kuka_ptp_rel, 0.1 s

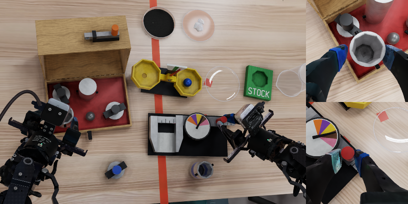R joints 15 50 -61 77 41 8 -3, 276 -141 48, 53 48 -70, 67 -74 0, 16. L joints 0 -51 36 73 -45 -12 3, 289 239 55, 65 -31 -69, -42 -91 1, 48. Camera 152 207 873, 20 -20 -96, -4 -98 20

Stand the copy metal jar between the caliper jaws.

R: GRIP(0.0)
L: PTP_REL {A1 0.02, A2 -0.09, A3 -0.12, A4 -0.03, A5 -0.34, A6 -0.16, A7 0.13}
L: GRIP(3.1)
